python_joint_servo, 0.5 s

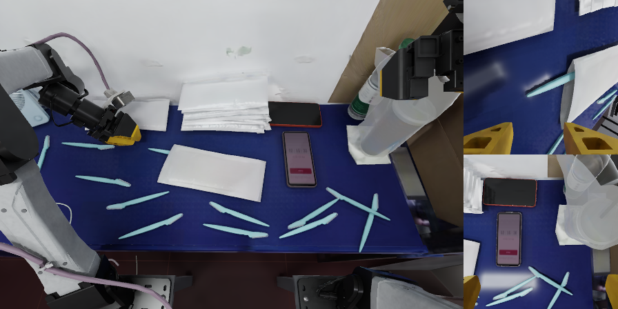R joints -12 78 98 -83 -6 -11, 283 -271 300, 47 1 -88, 2 -100 0, 94. L joints 21 130 98 -85 35 40, 348 258 49, -14 -66 -73, -13 -72 68, 36. Camera 52 -1 541, 45 1 -89, 0 -100 -1
right.servo_j([-0.202, 1.358, 1.708, -1.444, -0.098, -0.190])
right.gripper.move(0.094)
left.servo_j([0.359, 2.268, 1.711, -1.482, 0.614, 0.694])
left.gripper.move(0.036)

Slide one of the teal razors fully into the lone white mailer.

left.servo_j([0.350, 2.286, 1.680, -1.438, 0.633, 0.693])
